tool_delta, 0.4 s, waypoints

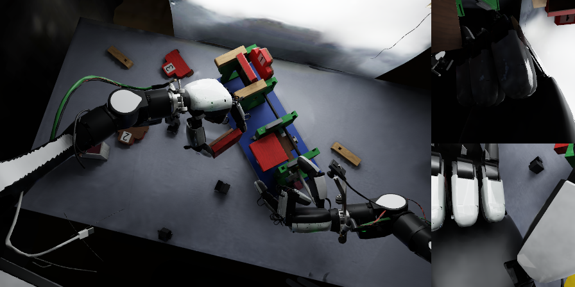R 147 783 127, -41 49 77, 87 -5 49, 85, tips 39 128 73, 44 14 81, 26 78 11, 41 75 -2, 54 74 -18. L 19 782 208, 54 39 -75, 80 2 59, 74, tips 35 -120 79, 37 -19 82, 23 -72 15, 36 -75 1, 52 -72 -12. Camera 985, 0 97 24, 100 0 0

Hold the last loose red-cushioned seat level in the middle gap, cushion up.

R513484509499517499507 L451525527508481510457
